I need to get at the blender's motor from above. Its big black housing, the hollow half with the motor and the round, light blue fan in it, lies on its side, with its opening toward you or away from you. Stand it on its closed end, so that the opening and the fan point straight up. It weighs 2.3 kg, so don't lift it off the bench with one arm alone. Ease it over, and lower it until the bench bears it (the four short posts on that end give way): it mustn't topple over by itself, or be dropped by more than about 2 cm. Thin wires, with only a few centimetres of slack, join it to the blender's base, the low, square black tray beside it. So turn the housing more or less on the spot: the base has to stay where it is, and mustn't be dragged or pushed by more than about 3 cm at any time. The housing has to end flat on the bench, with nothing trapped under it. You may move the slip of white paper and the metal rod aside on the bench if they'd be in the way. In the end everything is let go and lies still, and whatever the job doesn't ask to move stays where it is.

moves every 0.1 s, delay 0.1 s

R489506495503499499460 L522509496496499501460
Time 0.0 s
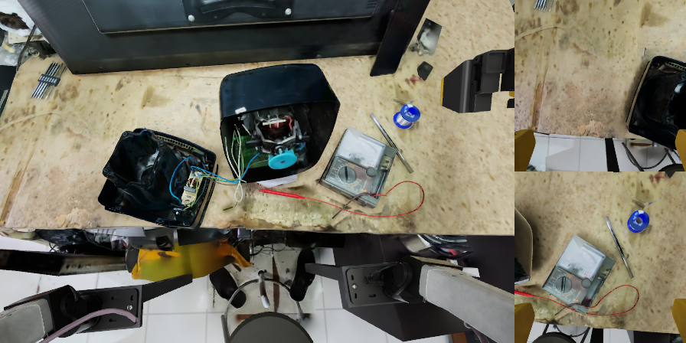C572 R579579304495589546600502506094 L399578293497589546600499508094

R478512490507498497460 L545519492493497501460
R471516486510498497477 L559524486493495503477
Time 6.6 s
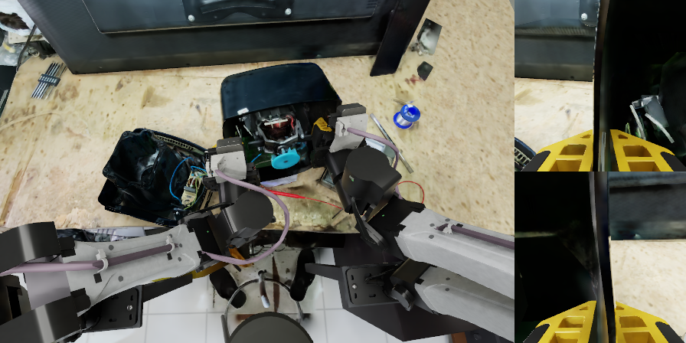C572 R535620317482524596598503517006 L486619305485509598599496516006

R498475502500500500495 L490480502497495501495
R497465503499500500495 L489470503495494499495
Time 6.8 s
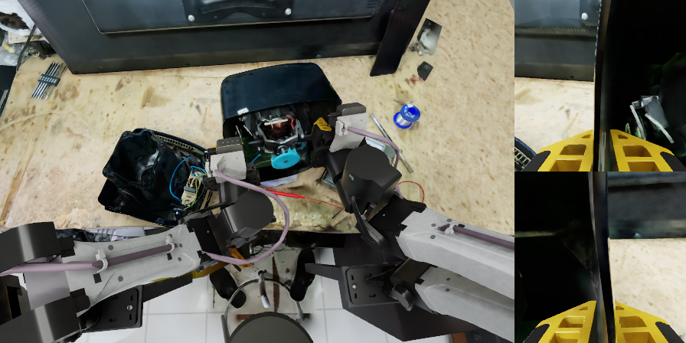C572 R534620317483526595598503517005 L486618305484511598599495516006

R497461503497500500495 L488465502493494498495
R497458504497500500495 L486462502493493497495
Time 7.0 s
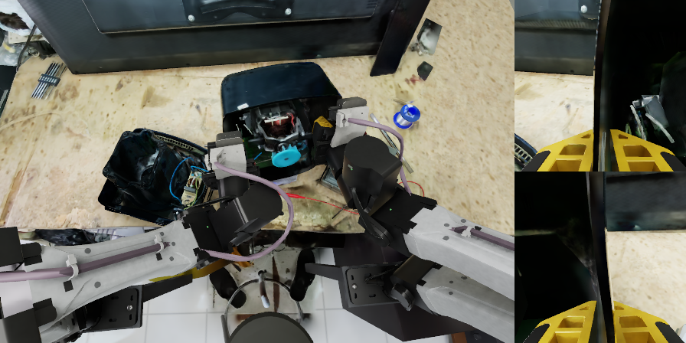C572 R535619317484534593599504516005 L486618306485518597599496516006

R496458506495500499495 L485462504492494496495
R495458507494499498495 L484462505492494496495
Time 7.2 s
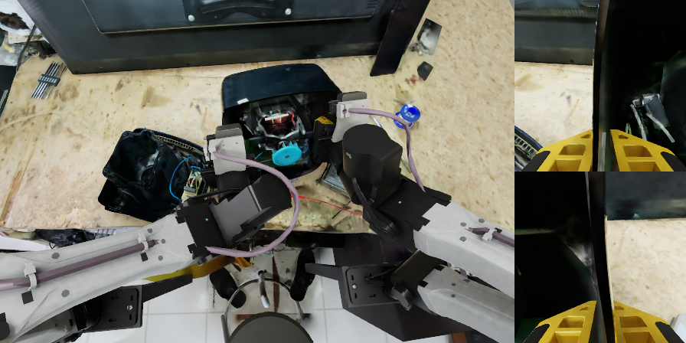C572 R535619317484541590599504515005 L486617305485526596599497516007

R493460510494498498495 L484464508491494497495
R491461513494497498495 L483466510491495497495
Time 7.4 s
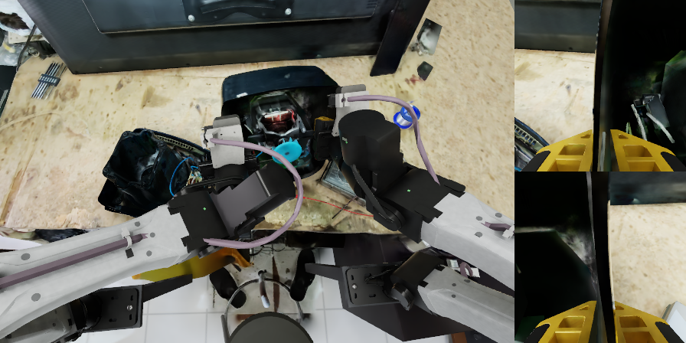C572 R535619316486552584599504514005 L486616306486537592599497516006

R488464518494496497495 L482468515491495497495
R488466521494496497495 L482470517491496498495
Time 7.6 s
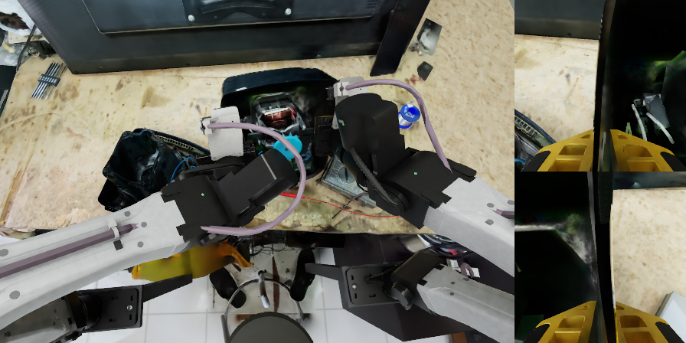C572 R535618316488564576599503513006 L486616306487550586598496517006

R488469523493496498495 L483473520490497499495
R489471526493496498495 L484475523490498500495
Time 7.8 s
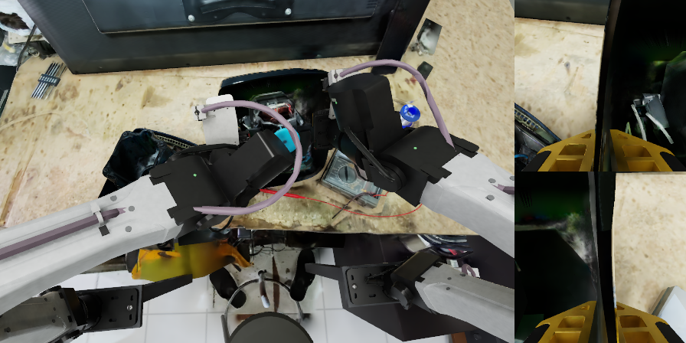C572 R534619317489573568599503514006 L485616308489560579598494518006

R489471531494496497495 L484476528491498501496
R489470533494495497495 L484476530491499501496
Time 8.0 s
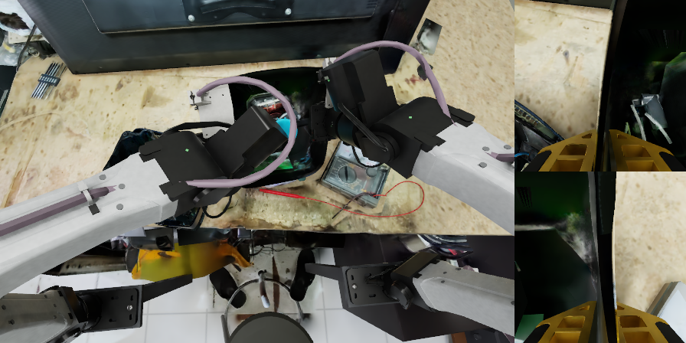C572 R533620319490581558599503513006 L484616310491570571598493519005

R489471535493495497495 L485477532490500502496
R490474536492495497495 L486479533489502502496
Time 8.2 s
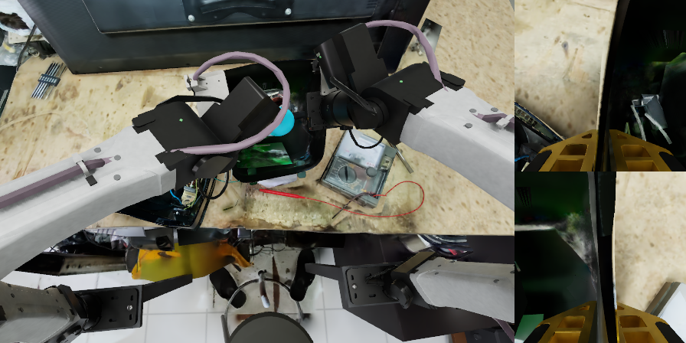C572 R532620322491586551599502514006 L483617313492576564598493521005

R490477536491495497495 L486482533488503501496
R490479535491495497495 L487484532488504501496
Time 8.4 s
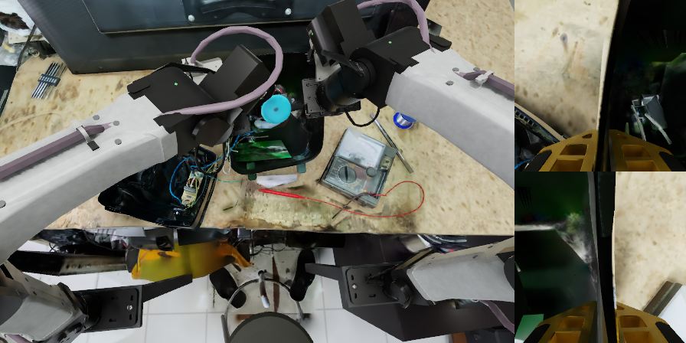C572 R531621326494593536599501514006 L482618318494586551597494522005

R491480530494495498495 L488486527492504502496
R493481525497495499495 L490486522496505503496
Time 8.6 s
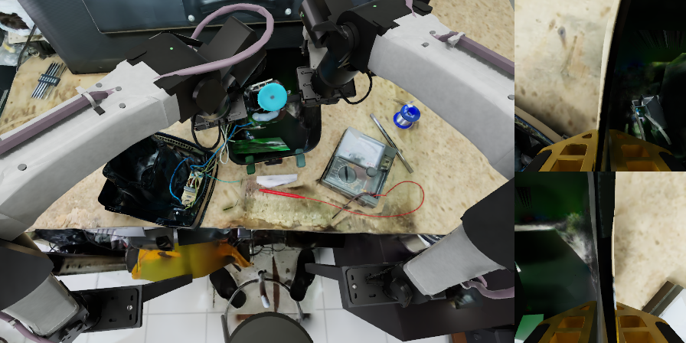C572 R530623330496597525599500514006 L481619322496591540597494523005

R494482522498495500495 L491487518499505504496
R494484521498495500495 L491488517499505504496
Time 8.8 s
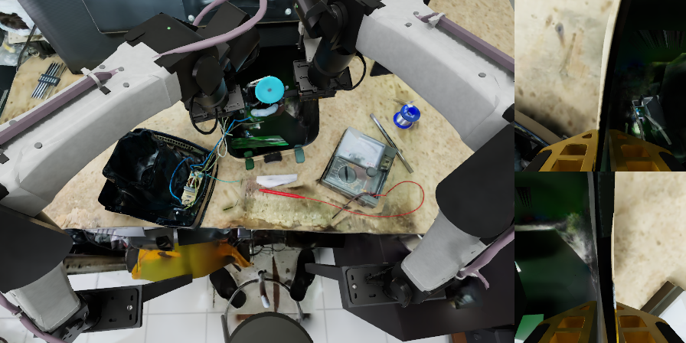C572 R530623332498598519599499514006 L481620324497594535597494524005

R494489522498495500495 L490494518499506505496
R495494522499495501495 L491499519499507506496
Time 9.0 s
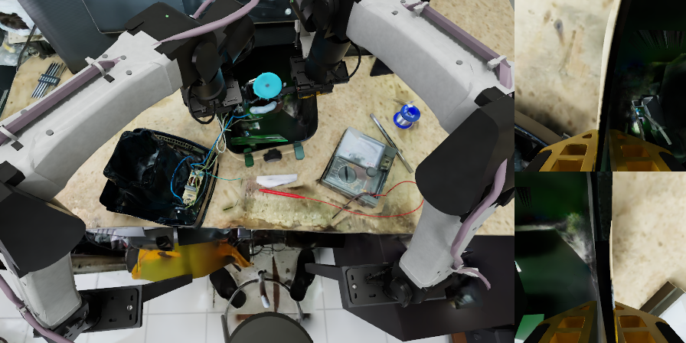C572 R529624334500599511599499514006 L480622326499596528597493525005

R496494520501496501495 L491499516501507507496
R496497518502495501495 L491502514502507508496
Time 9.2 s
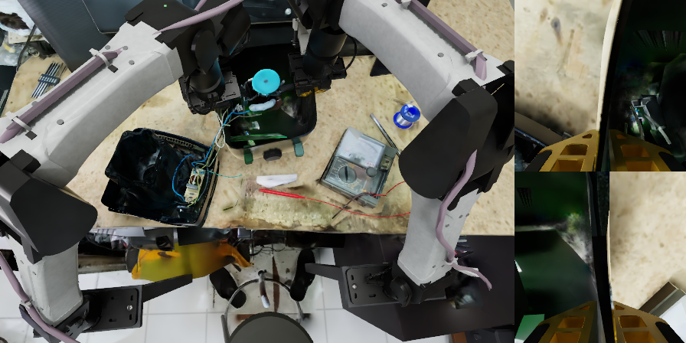C572 R529625336500600506599499514005 L480623328501597523597493525005

R496499517503495500495 L490505512502507509497
R496500516503494500495 L490507511502507510497
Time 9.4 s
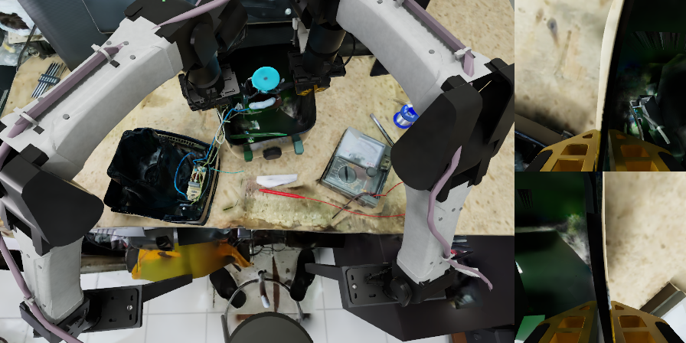C572 R529626337500600504599499513005 L480623329503598522596492525004

R496501515503494500495 L490509510502507511497
R496500513503494500495 L490508508503507511497
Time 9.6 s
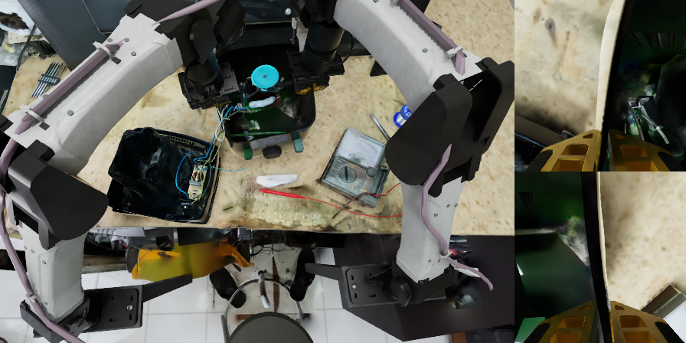C572 R529627338500600503599499513005 L479624330504598519596491526004

R497502511503494500495 L490509507504507512497
R497504510503494500495 L489511505504507512497
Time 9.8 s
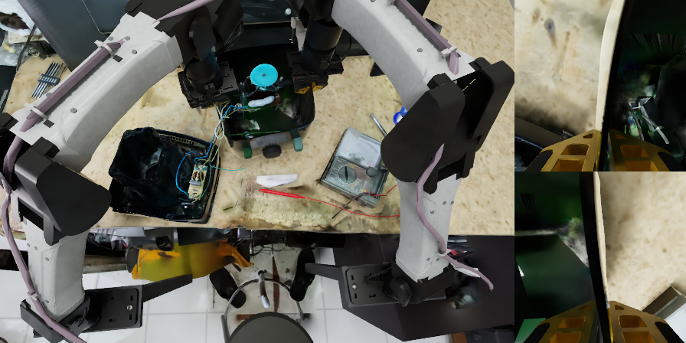C572 R528627338500600502599499513005 L479625330505598518596491526004

R498507509502494500495 L490513505503507513497
R498509509502494500495 L489515504502507513497
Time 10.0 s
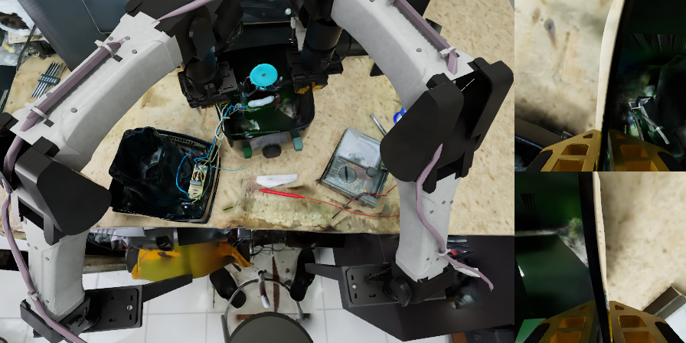C572 R528627339500600502599499513005 L479625331505598518596490526004

R498508509502494500495 L490515505503507513497
R498508508501494499495 L489513504503507513497
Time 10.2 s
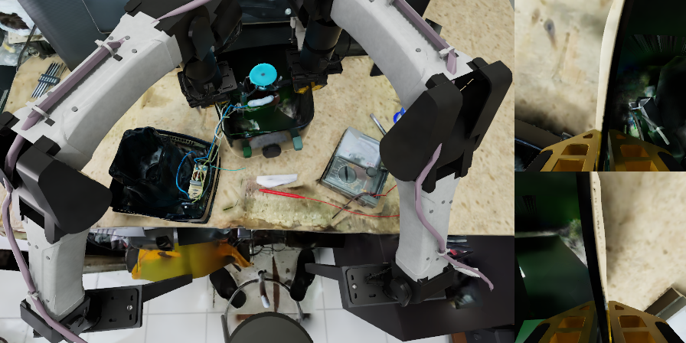C572 R528627339500600502599500512005 L479625331505598517596490526004

R498508508501493499495 L489513504503507513497
R499507508502493499495 L489513504503507513497
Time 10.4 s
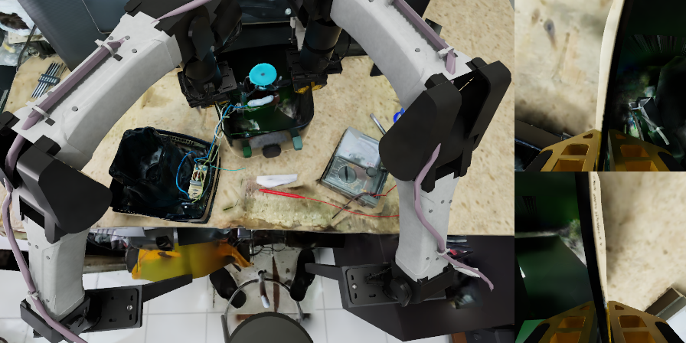C572 R528627339500600502599500512005 L479625331505598517596490526004

R499507507502493500495 L489512503503507513497
R499507507502493500495 L490512503503507513497
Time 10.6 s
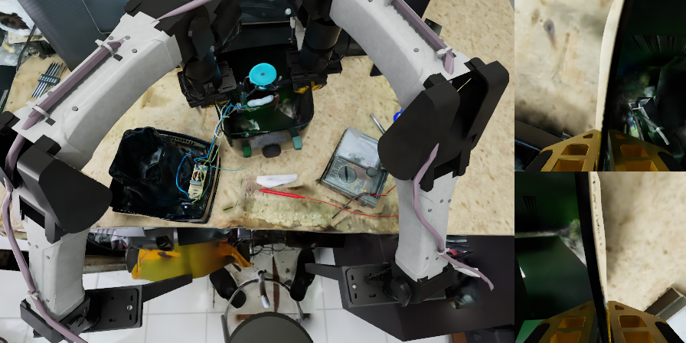C572 R528628339500600502599499512005 L479626331505598517596490526004

R499507507502493499495 L489512503503507513497
R499507506502493499495 L489512503503507513497
R499505504501497500525 L494508502502504506527
R500503501500500500525 L499505500500500500527
R502494496499502500517 L500493498500498497518
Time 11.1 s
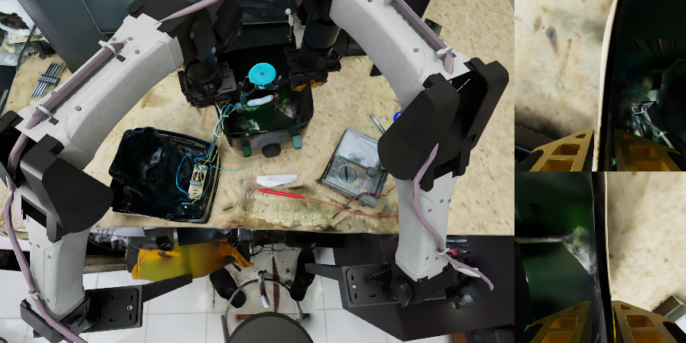C572 R527628341499600504599500514012 L478626332503598519597492523012

R503485493500504500500 L503478496502496494500
R502469495506504503500 L505461496507496490500
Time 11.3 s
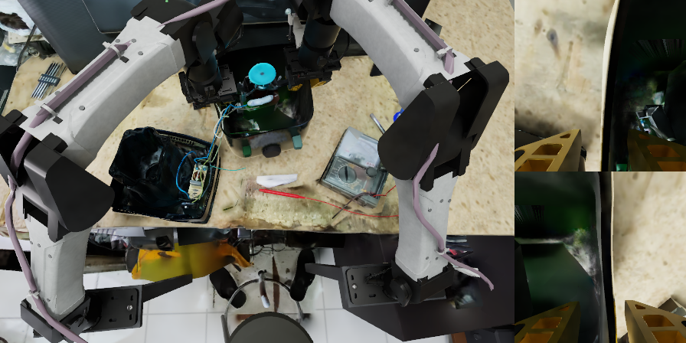C572 R527627341499600505599500516029 L478628332502598519597494521030

R501454496511504505500 L505445496512496487500
R505436487517504508500 L499426487517496484500
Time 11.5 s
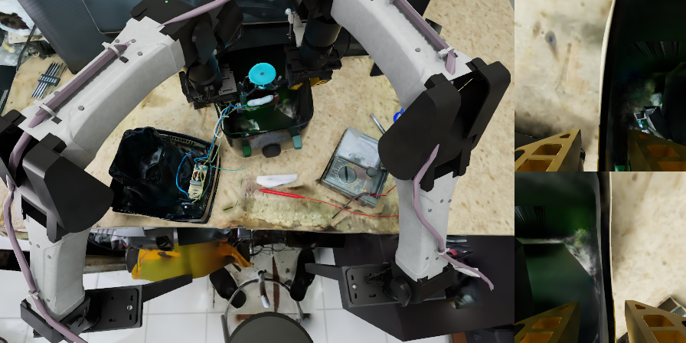C572 R527625342498600507599501516029 L478627333503598521597492521030

R510426476521504510500 L494412478521496481500
R510445475514504507500 L494428479515497485500
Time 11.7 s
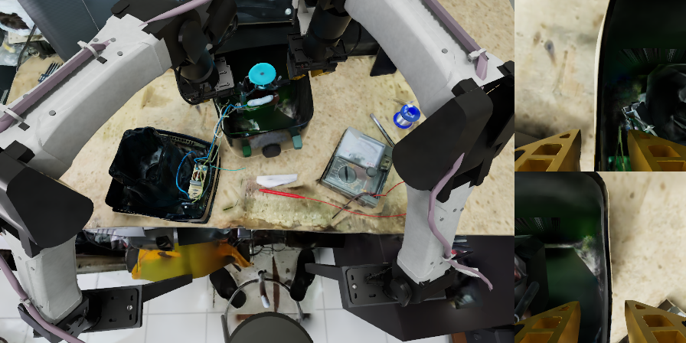C572 R527616342493598519599504516029 L478619333509595530597484520030

R508470480505504503500 L496453484508497489500
R505498488498504500500 L500481490501497493500
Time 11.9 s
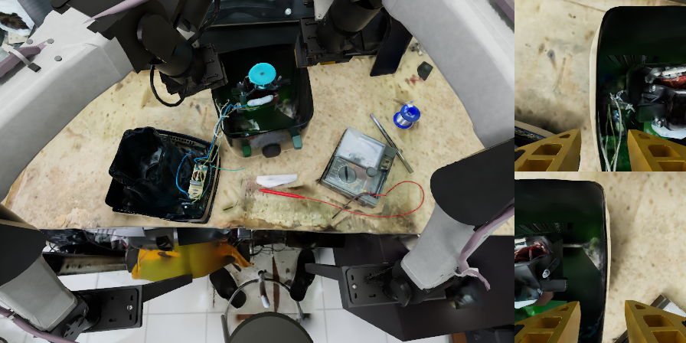C572 R528604340488595530598507517029 L477607331515590540595476518030

R504511490495504499500 L501495490498497495500
R503510491495504499500 L502492491498497495500
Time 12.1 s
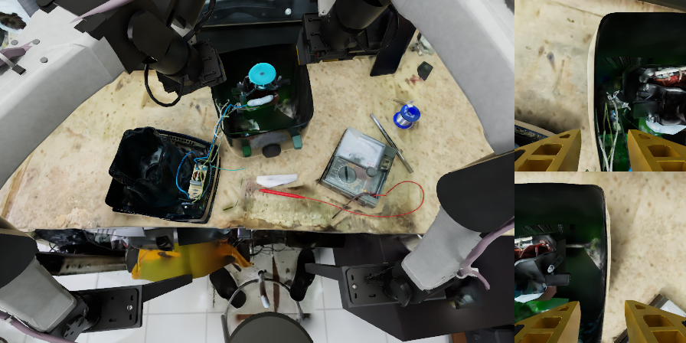C572 R528603339488594531598507517029 L476606330516590541595475518030

R503508492496504499500 L501491491498497495500
R502504493497503500500 L501489493499497495500
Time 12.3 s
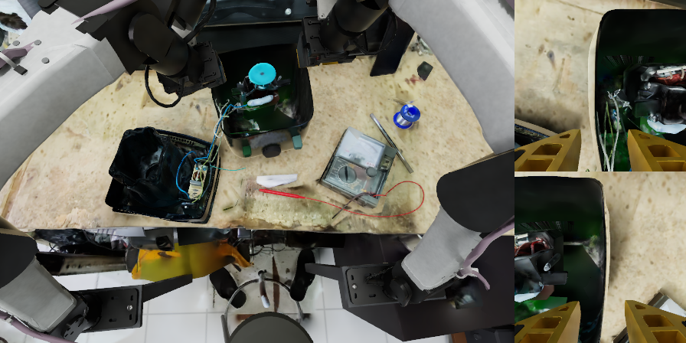C572 R529604338488595529598507517029 L477607330516590540595475518030

R502503494497503500500 L500489495500497496500
R501500496 L500489496501498497500
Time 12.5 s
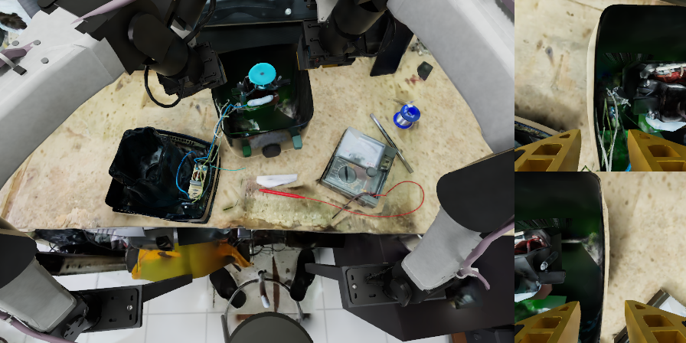C572 R529606338489595528599507515029 L477607329517591539595474520030

R500498498 L500491497
R500498499 L499496498
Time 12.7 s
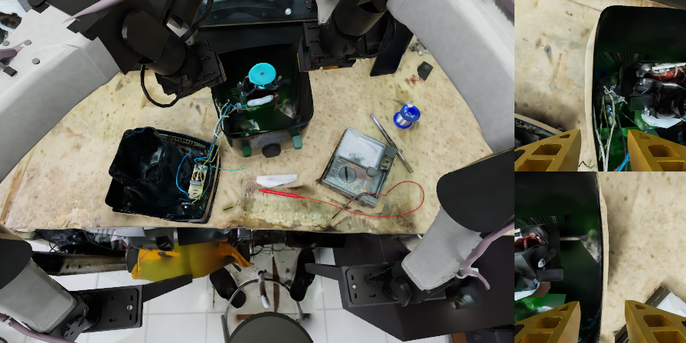C572 R529606337489596527599507514029 L477605329518590540594472521030

R500498499 L499500500
R500498500 L500502501
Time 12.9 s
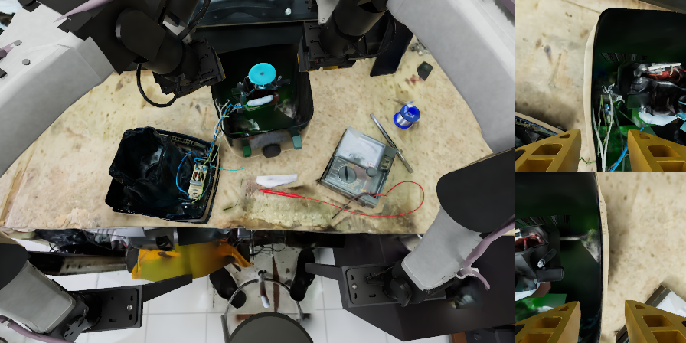C572 R529606337489596527599507513029 L477604328518590540593471521030

R500498500 L500502501
R500498500
R500498500
R500498500
R500498500
R500498500
R500498500
R500498500
R500498500
R500498500
R500498500
R500498500
R500498500
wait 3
